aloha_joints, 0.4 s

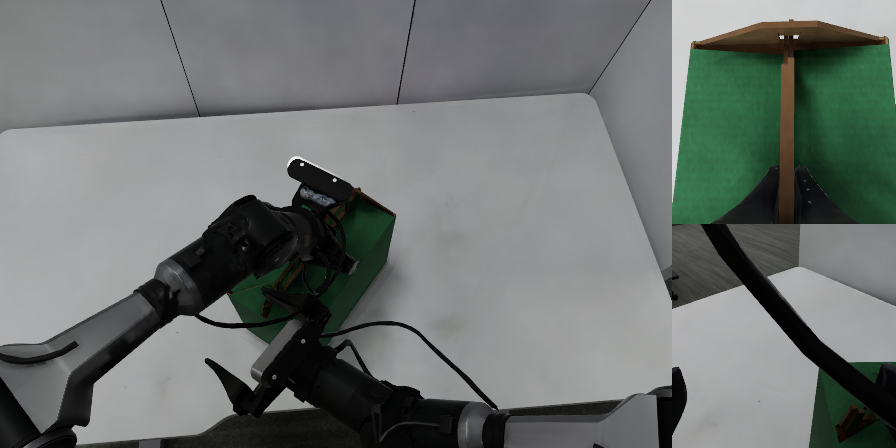R joints 75 91 -42 41 -34 -31, 191 88 218, 59 77 -25, 79 -61 -1, 98. L joints -44 103 -83 7 46 -12, 326 -12 185, 39 -31 -87, -62 -79 0, 5. Camera 12 -15 845, 45 -2 -89, -5 -100 0
[-0.761, 1.793, -1.455, 0.123, 0.799, -0.204, 0.05, 1.303, 1.587, -0.735, 0.724, -0.599, -0.545, 0.99]

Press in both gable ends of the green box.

[-0.761, 1.793, -1.455, 0.123, 0.799, -0.204, 0.00, 1.359, 1.594, -0.755, 0.834, -0.614, -0.623, 1.00]
